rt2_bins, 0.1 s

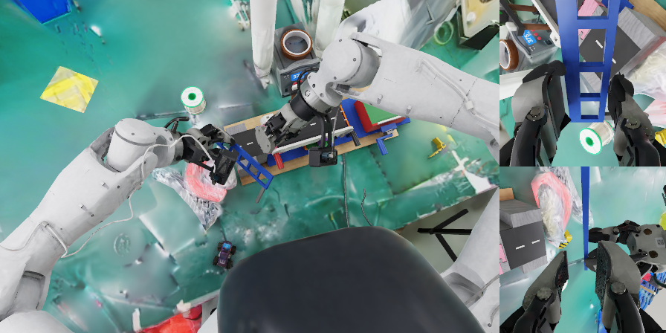R 394 -64 303, -27 67 -69, -6 70 71, 24. L 438 26 236, 7 -70 -71, -58 55 -60, 34. Camera 193 25 1044, 21 -5 -98, -25 -97 0

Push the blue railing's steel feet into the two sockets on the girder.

0 128 128 128 128 128 128 204 128 126 129 128 128 126 255
